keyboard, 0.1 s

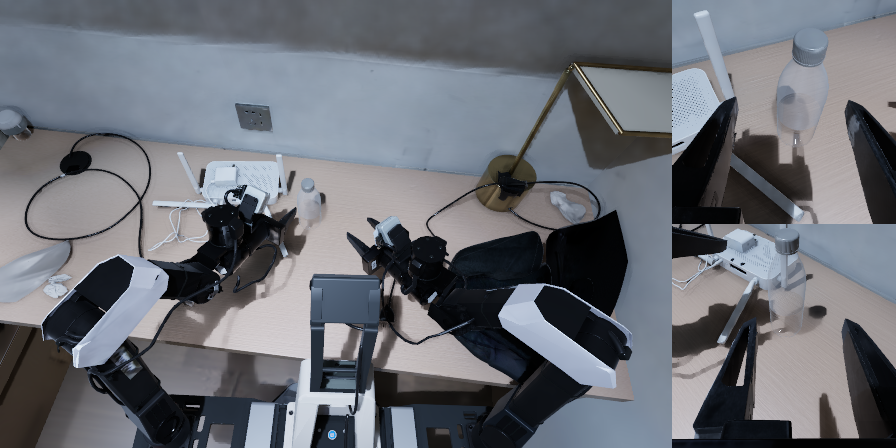R 67 714 379, -61 22 76, 78 0 62, 50. L -106 729 444, 46 31 83, 88 -1 -48, 62. Camera 926, 2 88 48, 100 -2 0

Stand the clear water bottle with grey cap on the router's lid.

R> x1 L> d1 f1 s1 x1
